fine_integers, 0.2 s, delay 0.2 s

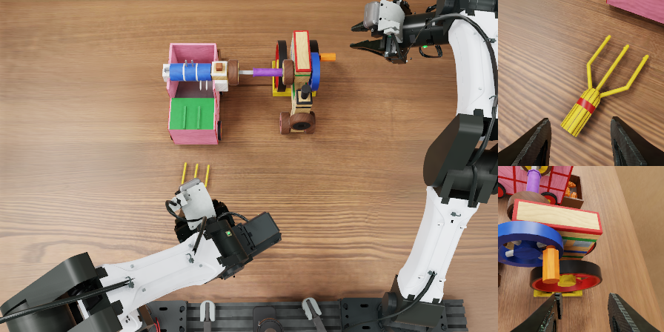R 514 -191 208, 27 80 -54, 94 -10 32, 33. L 208 136 81, 62 39 -68, 49 -87 -6, 41. Camera 20 23 905, 32 0 -95, -2 -100 -1
51424,-19068,20757,-16797,-17894,-12249,3313,20761,13587,8119,-25922,-6402,-11077,4092

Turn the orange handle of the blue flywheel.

51430,-19070,20759,-16797,-17897,-12253,3416,21144,12626,9415,-26058,-6740,-11547,4156
